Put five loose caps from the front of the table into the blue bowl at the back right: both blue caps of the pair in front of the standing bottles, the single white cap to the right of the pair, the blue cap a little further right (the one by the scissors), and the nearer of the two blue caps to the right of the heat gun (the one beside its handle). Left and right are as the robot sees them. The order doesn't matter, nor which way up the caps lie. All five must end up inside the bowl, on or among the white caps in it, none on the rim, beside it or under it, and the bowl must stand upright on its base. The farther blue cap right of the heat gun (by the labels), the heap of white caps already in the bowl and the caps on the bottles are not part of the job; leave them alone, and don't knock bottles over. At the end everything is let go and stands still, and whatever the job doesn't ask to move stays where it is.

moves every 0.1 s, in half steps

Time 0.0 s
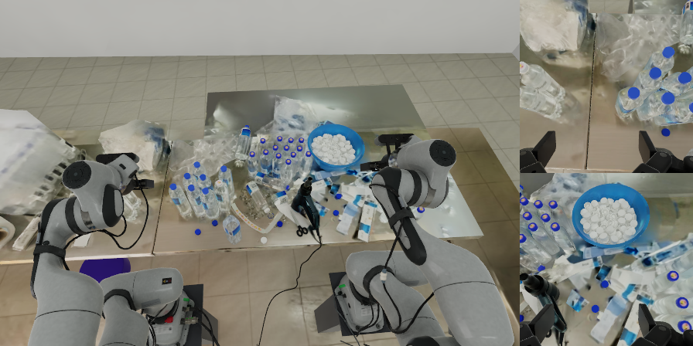C556 R598713397493587549600503508090e594671245 L381716379496589545600501507090e408669231

R498518500498500500460
R496534502496500500460
R490572503488502499460
R485602507484504497469
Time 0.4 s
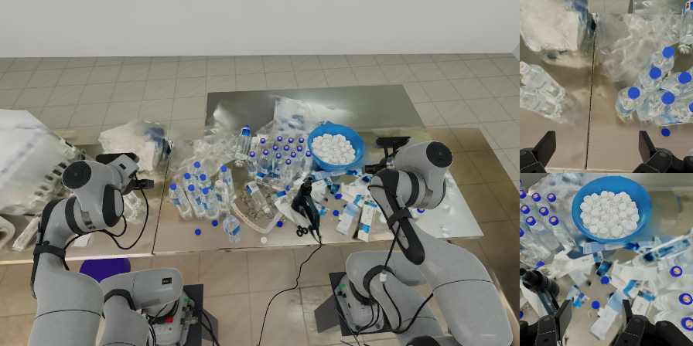C556 R598719396493589546600503508054e594670246 L381716379496589545600501507090e408669231

R479640510474506496485
R473666512466508495494
R471682512460510495500
R469688514456510495500
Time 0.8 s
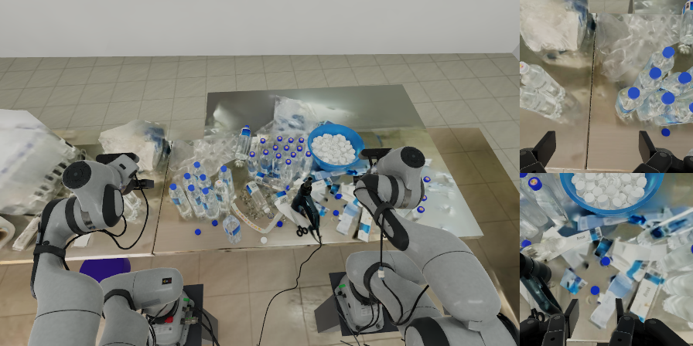C556 R595743395497595531600502505043e594661257 L381716379496589545600501507090e408669231

R469690516456510495500
R469690516458510495500
R467682516468508498500
R467674516476506498500
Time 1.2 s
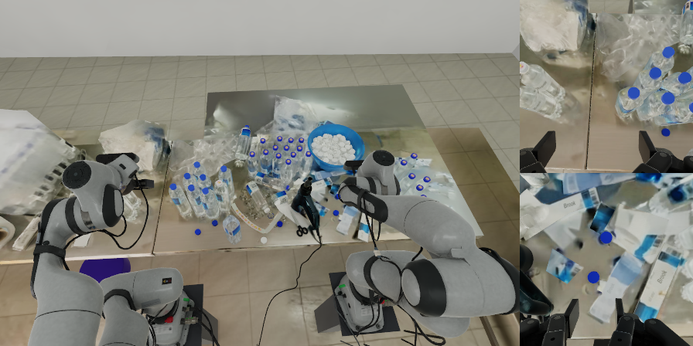C556 R591770395500599513600499502043e593647282 L381716379496589545600501507090e408669231

R469650516486506501500
R469630512492506501500
R473602510496504502500
R475580508
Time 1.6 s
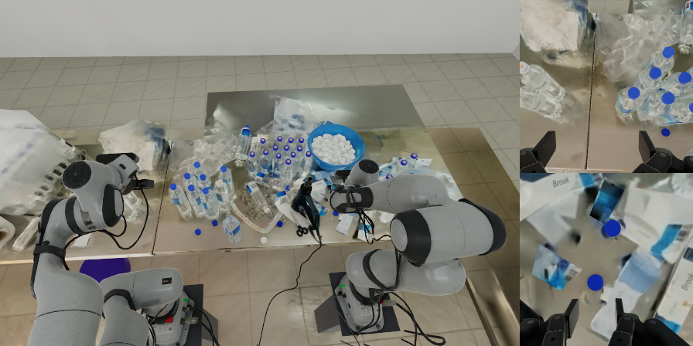C556 R588790396501600508600499502043e592642307 L381716379496589545600501507090e408669231

R479558508
R481544509
R483532509
R485524511
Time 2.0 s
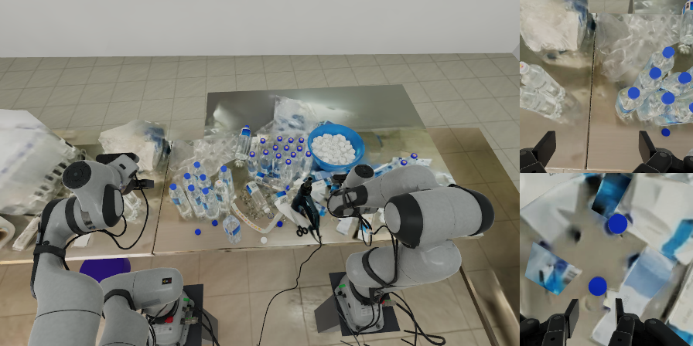C556 R587796396500600508600499502043e591643316 L381716379496589545600501507090e408669231

R487516511
R489510511
R491504511
R491502509
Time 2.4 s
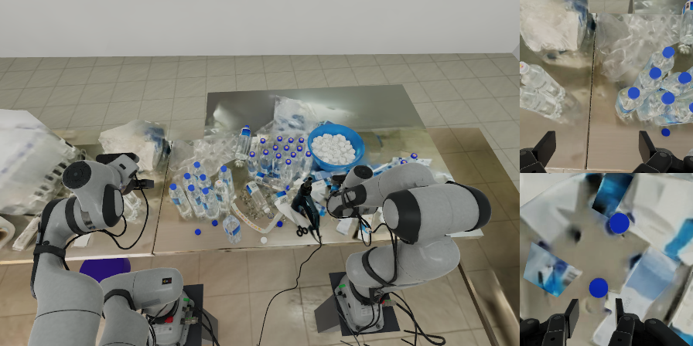C556 R586798396500600508600499502043e591643318 L381716379496589545600501507090e408669231

R491502509
R491502509
R491502507
R494502506
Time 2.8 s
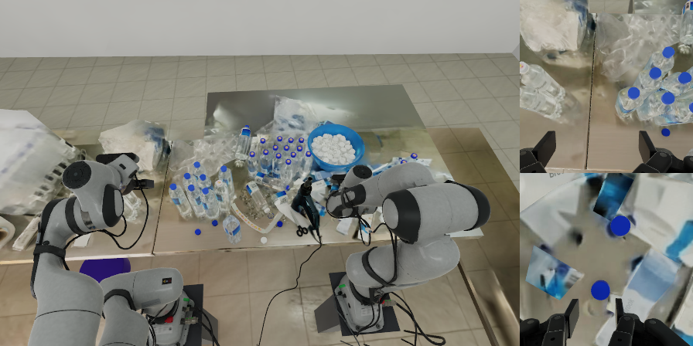C556 R585798397500600508600500501043e591643319 L381716379496589545600501507090e408669231

R498502502
hold
hold
hold
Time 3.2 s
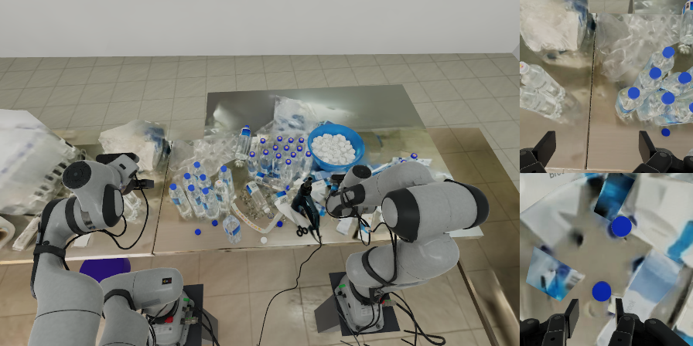C556 R585798397500600508600500500043e591643320 L381716379496589545600501507090e408669231

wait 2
R502514500
R504528502
R506544502
R506556500
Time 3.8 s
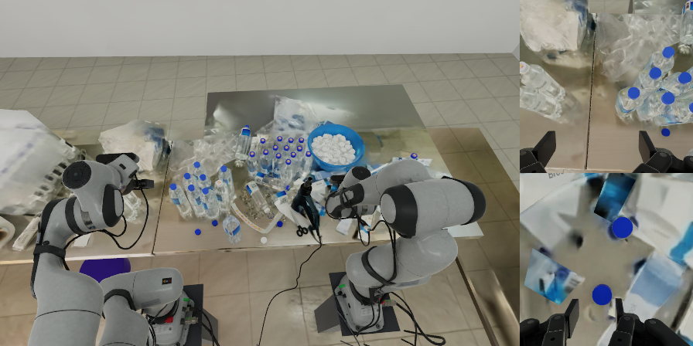C556 R585801397500600509600500500043e591644324 L381716379496589545600501507090e408669231

R508556501
R508552505
R510540507
R512530507
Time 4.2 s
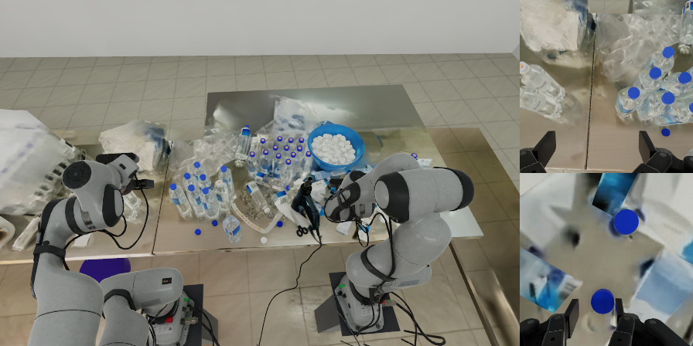C556 R584808397499600508600501499043e591646333 L381716379496589545600501507090e408669231

R512520505
R512512503
R510506503
R508502501
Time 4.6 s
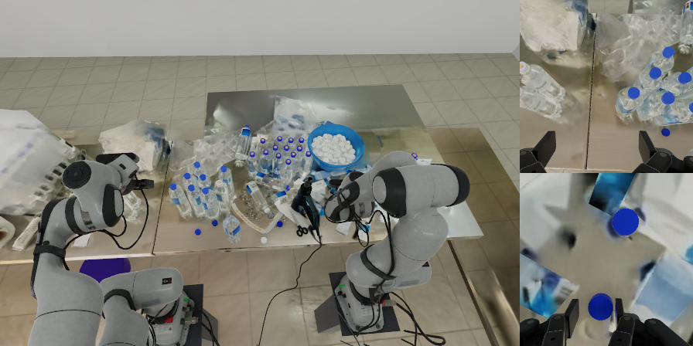C556 R585810398499600508600501499043e591648337 L381716379496589545600501507090e408669231

R508500501
R508500501
R508500501
R508500501
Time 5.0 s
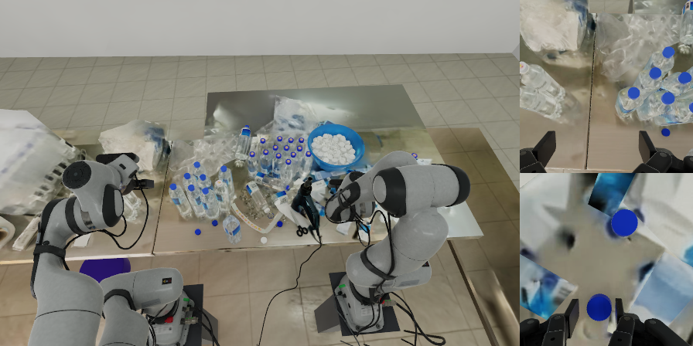C556 R585810398500600508600500500043e591648337 L381716379496589545600501507090e408669231

R504500500
hold
hold
hold
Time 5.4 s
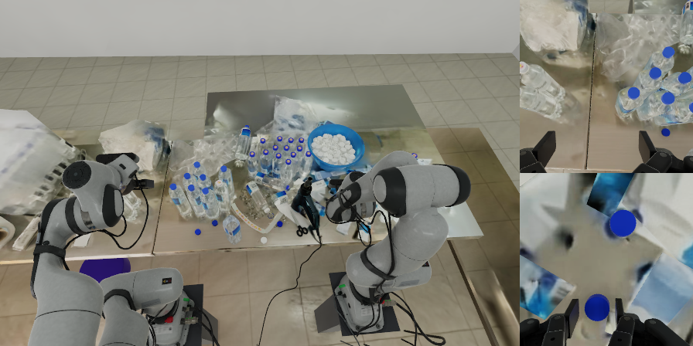C556 R586810398500600508600500500043e591648337 L381716379496589545600501507090e408669231

R500500498500502500460
R500500498500502500460
R500500498500500500460
R500500498500500500473
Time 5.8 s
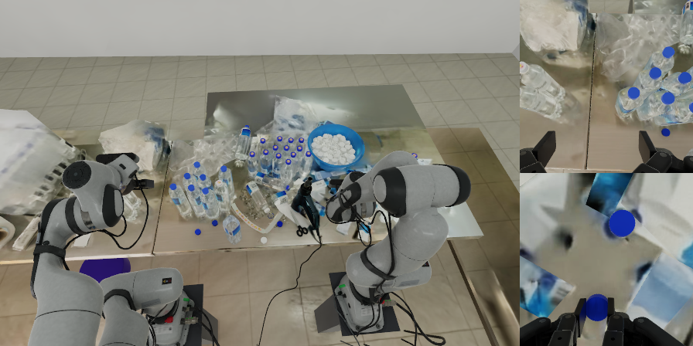C556 R586810398500600508600500500027e591648337 L381716379496589545600501507090e408669231

R500500498500500500474
R500500498500500500474
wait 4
R502490506
R505480514
R510462533
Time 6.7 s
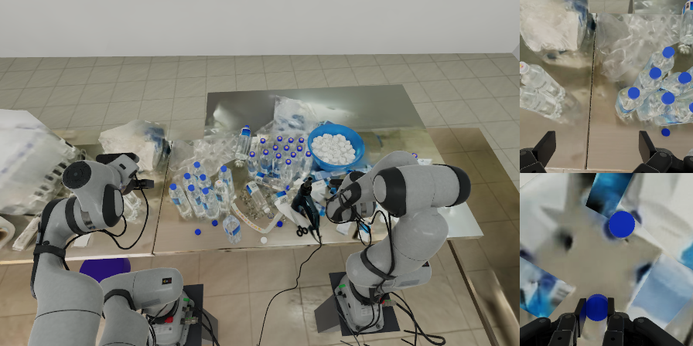C556 R586810399500600509600500500027e591648336 L381716379496589545600501507090e408669231

R514442547
R523418568500500500490
R530396583
R532378601504498502490
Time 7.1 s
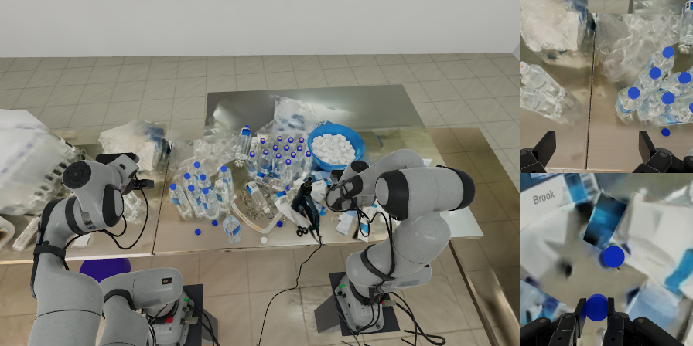C556 R588802409501600510600499499027e592646333 L381716379496589545600501507090e408669231

R534368613
R535366623506498502490
R532370629
R530382635504498502490
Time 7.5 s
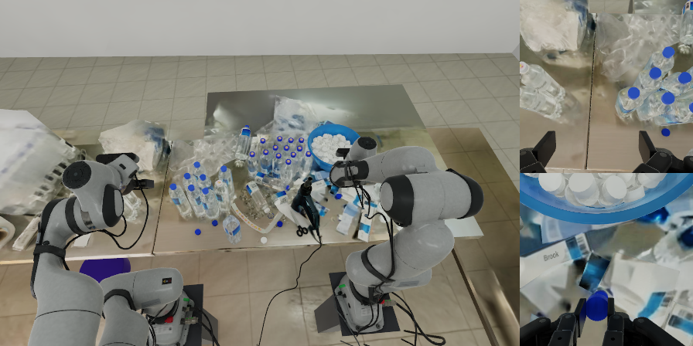C556 R594784429502599514600498498027e593645329 L381716379496589545600501507090e408669231

R527392640504496504490
R525408650504496504490
R524426660502496504490
R521452672502496506490
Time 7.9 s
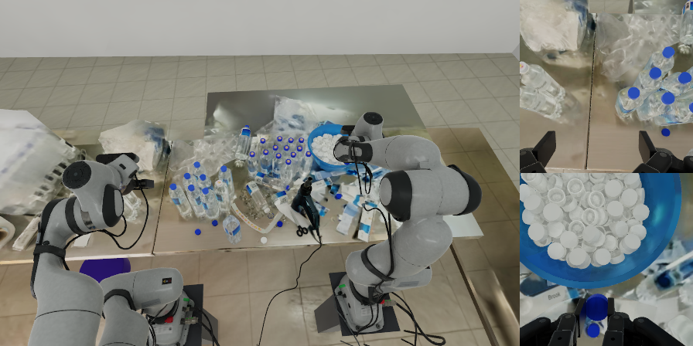C556 R598768450503598519600497498027e594647334 L381716379496589545600501507090e408669231

R518472682500496506490
R514504680500494506490
R511526675500494506490
R508552655500494506490
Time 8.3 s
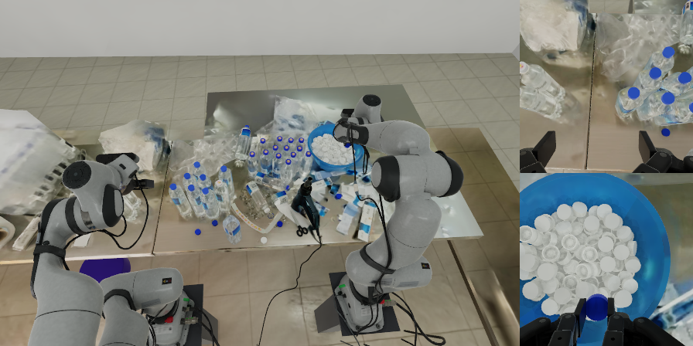C556 R602768474504598522600497498027e595655350 L381716379496589545600501507090e408669231

R506566635497496508490
R504568609497496508490
R501564588497496508490
R499550568497494508490
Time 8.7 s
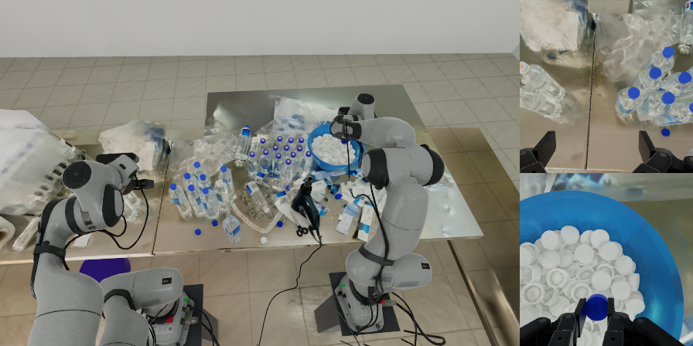C556 R604780488504598521600496497027e596667365 L381716379496589545600501507090e408669231

R496538554497494508490
R493524542499494508490
R491516533499496508490
R492508527499496508490
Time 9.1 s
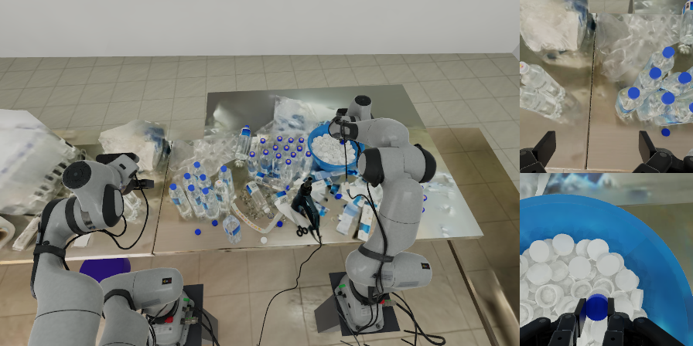C556 R604787493504598521600496498027e596673371 L381716379496589545600501507090e408669231

R492504523499496508490
R491498519499496508490
R491492515499496508490
R491490511499496508490
